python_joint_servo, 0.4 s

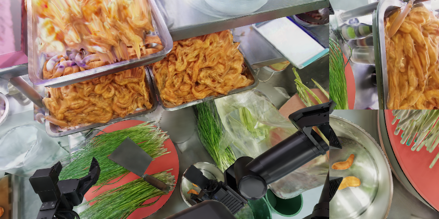R joints 97 -126 -36 -134 -95 9 -50, 184 -155 108, 20 15 -97, 58 -81 -1, 38. L joints 24 21 18 -159 53 71 23, 378 218 338, 81 -15 -57, -17 -99 2, 103. Camera 145 -2 1029, 42 -13 -90, -29 -96 0
right.servo_j([1.697, -2.200, -0.624, -2.336, -1.664, 0.156, -0.871])
right.gripper.move(0.038)
left.servo_j([0.421, 0.374, 0.319, -2.783, 0.922, 1.240, 0.400])
left.gripper.move(0.103)

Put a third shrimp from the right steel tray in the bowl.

right.servo_j([1.197, -1.849, -0.581, -2.581, -1.686, 0.557, -0.670])
right.gripper.move(0.040)
